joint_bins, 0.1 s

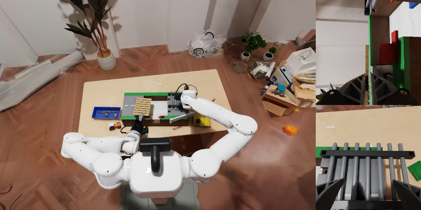R joints -6 -33 -2 -108 132 25 -63, 519 -200 196, 58 -3 -82, -5 -100 -1, 72. L joints 27 -34 28 -123 -6 53 48, 425 93 162, 94 -28 -17, -17 3 -99, 4. Camera -173 -20 1273, 52 0 -86, -4 -100 -2

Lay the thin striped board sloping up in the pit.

128 128 128 128 128 128 128 223 131 121 122 128 124 138 124 0
